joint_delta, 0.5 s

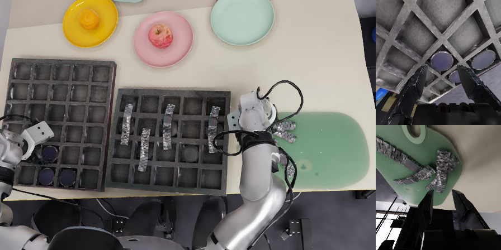R joints -100 -58 113 35 13 5 69, 332 -291 66, -1 -30 -95, 98 17 -7, 36. L joints -75 83 -81 24 -24 37 -70, 256 351 54, -1 0 -100, -74 -68 1, 57. Camera 147 -203 867, 22 16 -96, 2 -99 -16

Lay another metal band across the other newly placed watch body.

R523514500506508546476501 L500500500500500500500501
